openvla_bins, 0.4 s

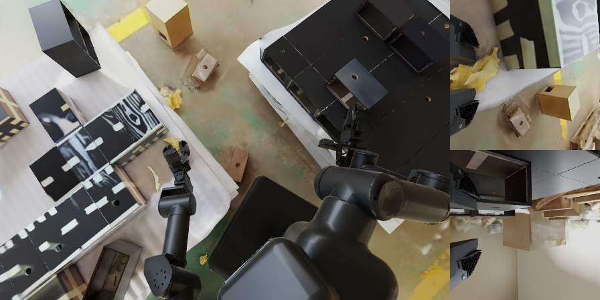R 547 -186 985, 15 -97 19, 0 -19 -98, 41. L -229 -21 1058, -30 -63 72, 93 -36 7, 37. Camera 1056, 0 -19 -98

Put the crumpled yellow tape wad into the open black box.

128 128 128 128 128 128 131 131 129 91 122 134 118 51
